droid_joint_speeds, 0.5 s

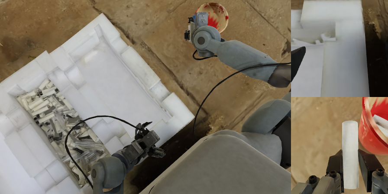R joints -67 41 15 94 95 -24 55, 432 -483 159, 39 -29 -88, -61 -79 -1, 19. L joints 78 -62 2 -124 23 29 62, 181 -78 261, -1 -74 -67, -100 1 1, 100. Camera 143 30 1331, 16 -14 -98, -65 -76 0

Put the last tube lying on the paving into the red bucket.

[0.17, -0.18, 0.14, -0.23, 0.54, -0.11, 0.24, 1.00, 0.00, 0.00, 0.00, 0.00, 0.00, 0.00, 0.00, 0.00]
